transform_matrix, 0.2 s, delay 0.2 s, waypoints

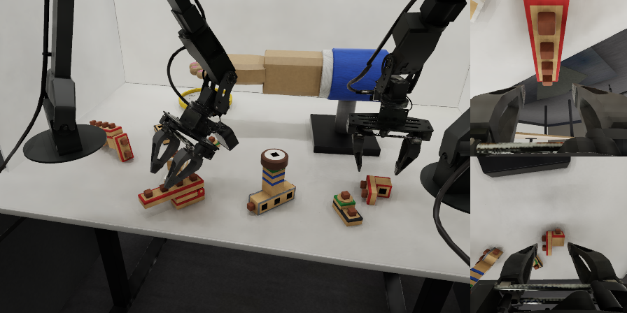R 236 -228 70, 1 0 -100, 0 -100 0, 66. L 93 177 90, -46 43 -77, -69 -72 0, 51. Camera -451 -73 476, 84 17 -52, 20 -98 0
right matrix: 1.000 0.000 0.015 0.236 0.000 -1.000 -0.002 -0.228 0.015 0.002 -1.000 0.070; gripper: 0.066
left matrix: 0.560 -0.690 -0.459 0.093 -0.536 -0.724 0.434 0.177 -0.632 0.003 -0.775 0.090; gripper: 0.051

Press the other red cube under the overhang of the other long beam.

right matrix: 1.000 -0.002 0.012 0.235 -0.002 -1.000 -0.002 -0.229 0.012 0.002 -1.000 0.057; gripper: 0.067
left matrix: 0.558 -0.689 -0.463 0.092 -0.533 -0.725 0.436 0.178 -0.636 0.004 -0.771 0.090; gripper: 0.052
